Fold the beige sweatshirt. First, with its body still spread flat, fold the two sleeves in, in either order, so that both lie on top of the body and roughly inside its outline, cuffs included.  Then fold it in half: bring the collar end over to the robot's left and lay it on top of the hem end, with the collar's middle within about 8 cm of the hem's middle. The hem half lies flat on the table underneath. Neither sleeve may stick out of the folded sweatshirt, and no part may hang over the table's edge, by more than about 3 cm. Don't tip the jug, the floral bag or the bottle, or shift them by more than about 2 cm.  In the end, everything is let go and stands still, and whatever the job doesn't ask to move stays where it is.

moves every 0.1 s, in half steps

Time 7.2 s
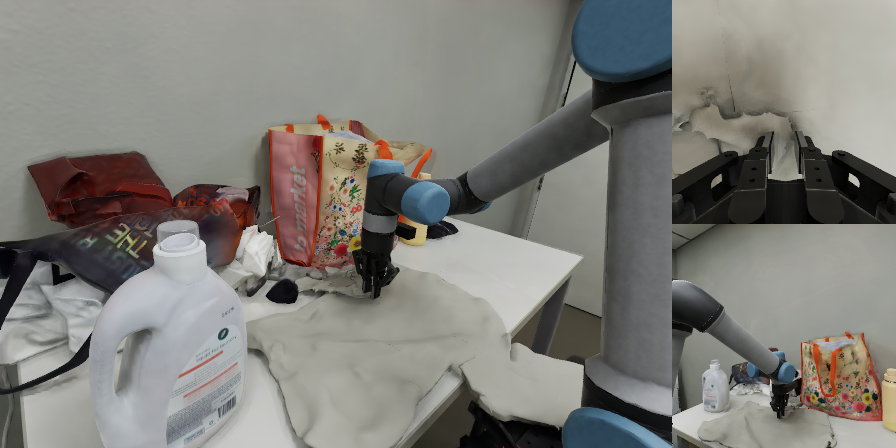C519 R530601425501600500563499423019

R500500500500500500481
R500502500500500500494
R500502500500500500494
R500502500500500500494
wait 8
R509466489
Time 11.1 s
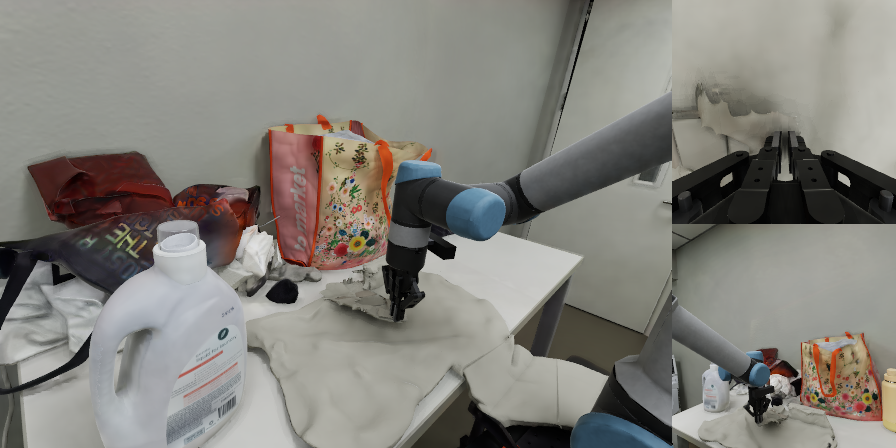C519 R540597397501600500534500406006

R498514484
R498508492
R496504495
R497502497
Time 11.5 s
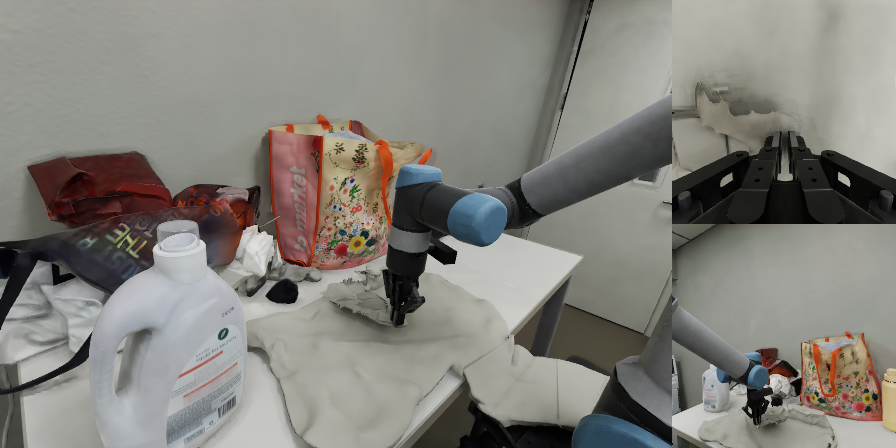C519 R540598395501600500533500406006

hold
hold
hold
hold
hold
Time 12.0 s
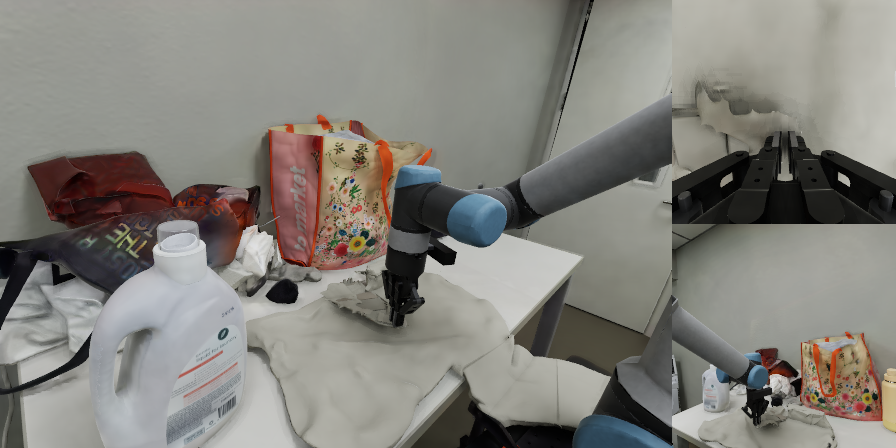C519 R540598395501600500533499406006

R502480501500500500540
R502462501500500500540
R511434501500486500540
R516410499500472500540
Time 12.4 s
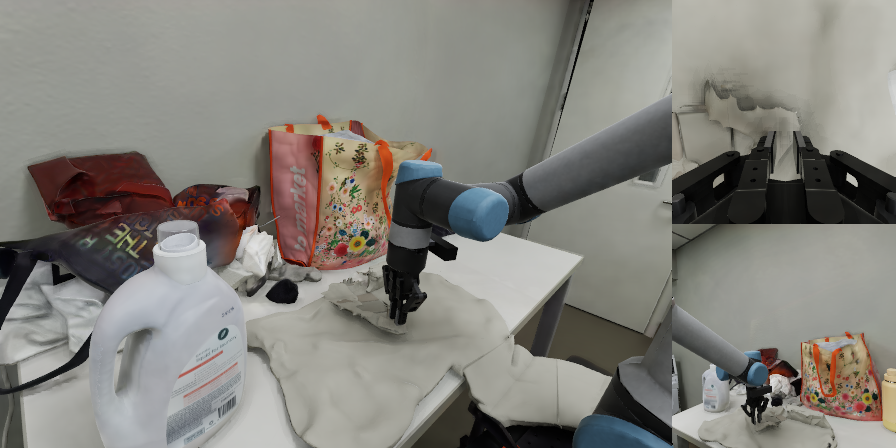C519 R540595395501600499535499406025

R525392499502458499539
R531382499502448501524
R535378498502442501510
R537376498501440502510
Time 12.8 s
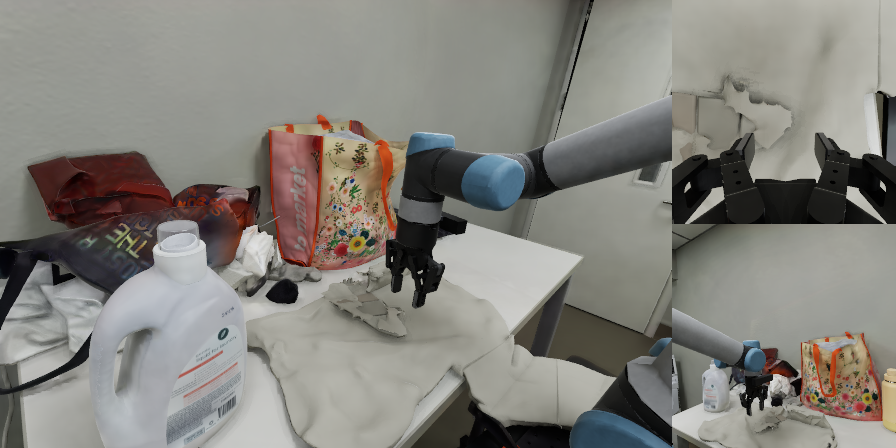C519 R543582394501600500553499415055

R539374497500438500500
R539374497500438500500
R529402498500452500500
R521432500502468499500
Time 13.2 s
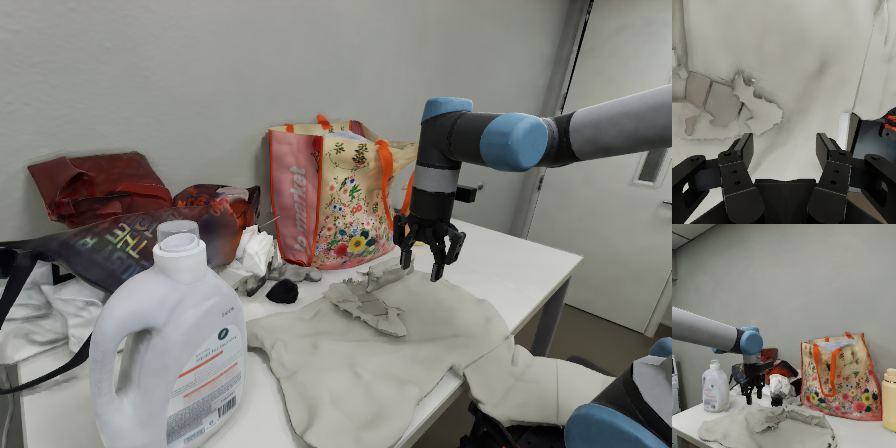C519 R547568394501600499572499431056

R513458501502482499500
R507478502502492499500
R505486503
R503492503
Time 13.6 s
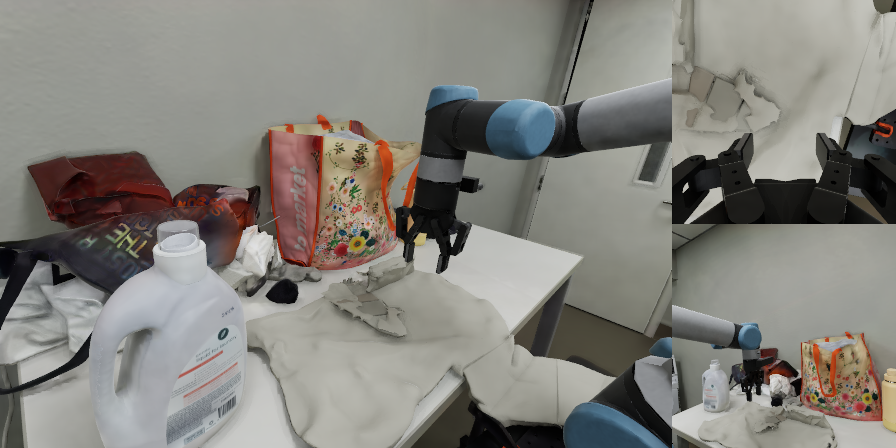C519 R548565393501600500576499435056

R503494503
R502496501
hold
hold
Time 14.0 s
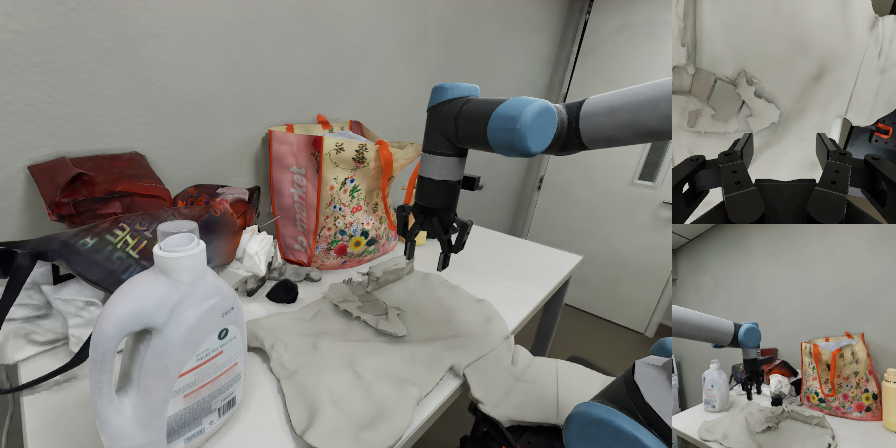C519 R549564394501600500576499435056

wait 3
R501502502
R508506506498498501500
R516508514
R529514523494496500500
R544518531491494498500
R559524539489492499500
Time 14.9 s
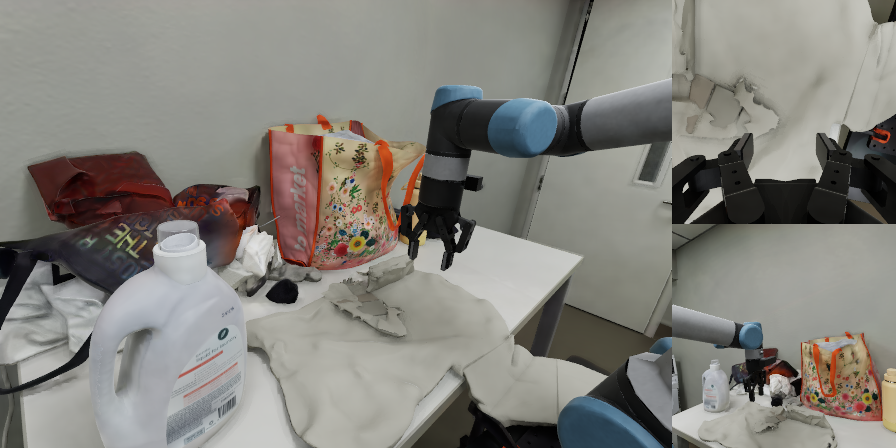C519 R552565396501600499577498436056

R575528545485490500500
R591532549484490501500
R604536551482488501500
R617540552480488504500
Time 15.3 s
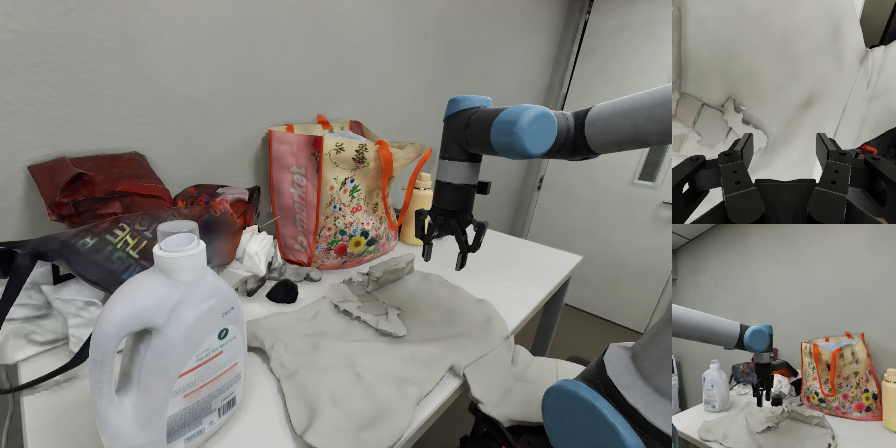C519 R562568403501600493579495439056

R629542551479486506500
R640544547476486509500
R651546542477484513500
R659548533476484517500
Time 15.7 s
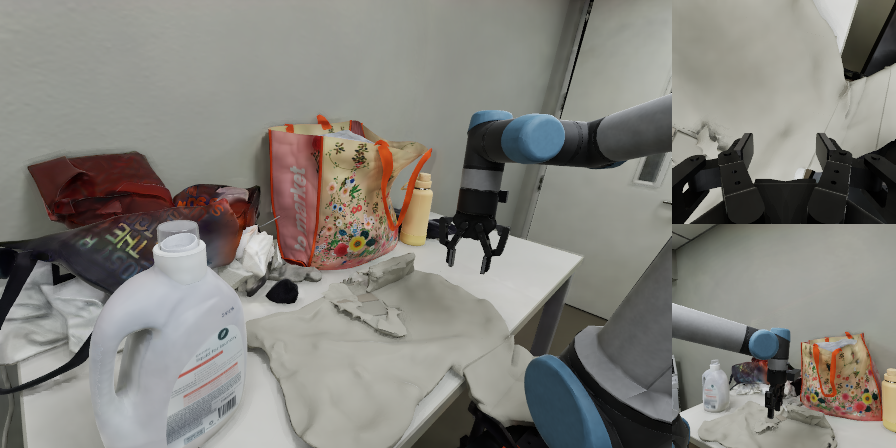C519 R578573409499599484583492444056

R667548525477484521500
R673548515479484527500
R674546504480484531500
R674546492483484536500
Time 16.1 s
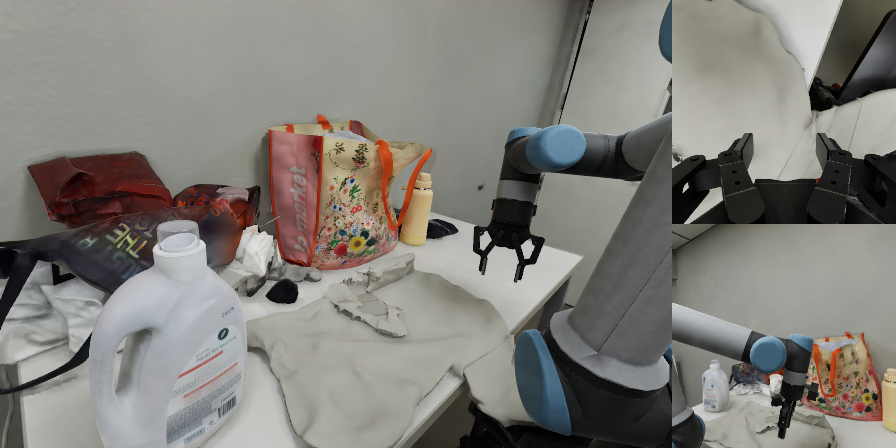C519 R599578412491596475587496450056

R673544480486484539500
R672542468491486542500
R666540457494486545500
R660538448501488548500
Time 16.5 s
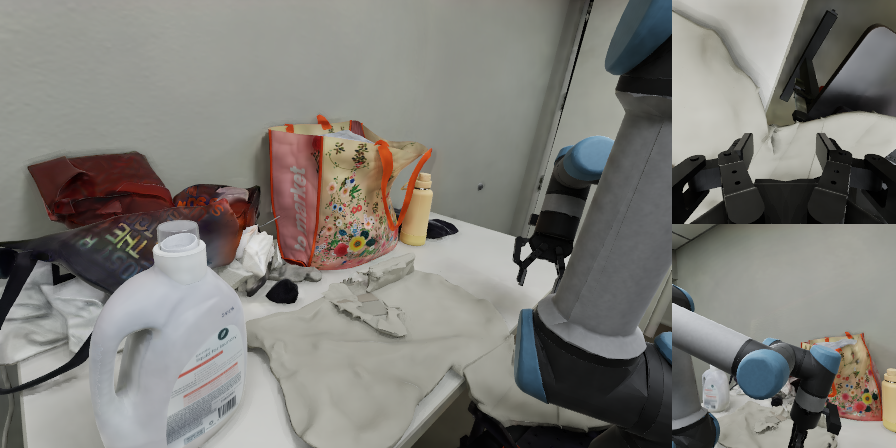C519 R620583409477593470589508456056

R653536440506490550500
R645534432512492551500
R634532424517492551500
R624530419523494550500
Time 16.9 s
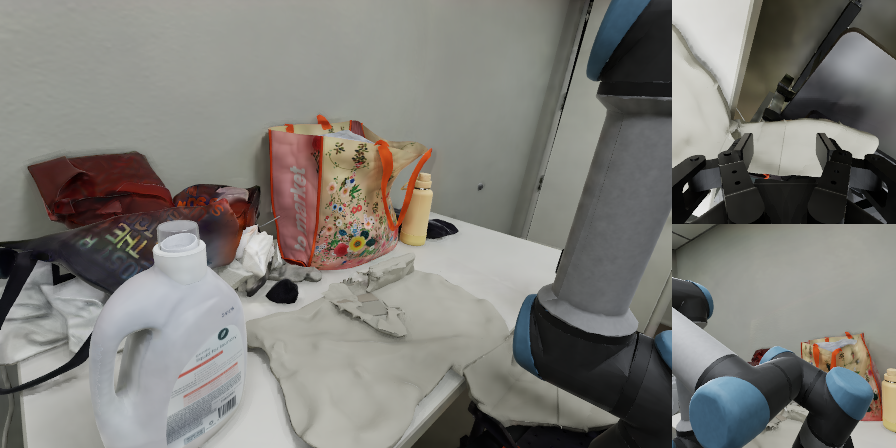C519 R636586403462588472588525459056

R613526416528496548500
R602524415532498545500
R592522413535498542500
R582520414538500539500
